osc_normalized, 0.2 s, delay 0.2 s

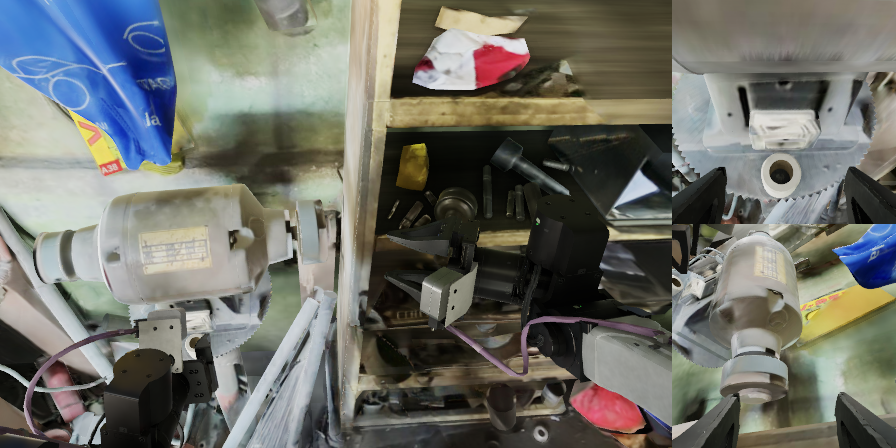R 339 -69 1094, 35 92 -19, 49 -1 87, 50. L 306 223 917, 84 -1 -54, 3 -100 6, 60. Camera 46 33 1585, 57 -5 -82, -5 -100 3

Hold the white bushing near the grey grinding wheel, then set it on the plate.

[0.000, 0.000, 0.000, 0.000, 0.000, 0.000, -0.11, -0.012, 0.001, 0.036, 0.005, 0.004, 0.000, -0.35]
